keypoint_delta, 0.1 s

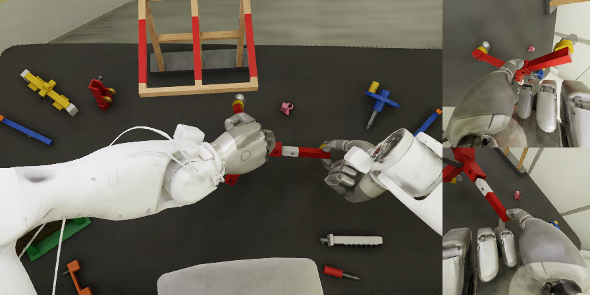R 221 898 292, -68 45 58, 3 -77 64, 11, tips -44 -82 193, -43 -99 194, -28 -73 100, -8 -77 94, 10 -85 84. L 62 860 318, 15 72 67, 89 -40 23, 19, tips -47 79 192, -46 107 191, -28 77 99, -7 79 94, 11 85 83. Camera 1015, 0 95 32, 100 0 0

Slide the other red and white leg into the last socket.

R497497502502491508501508495i500500500m500500500 L500500500483507496517492505t500500500
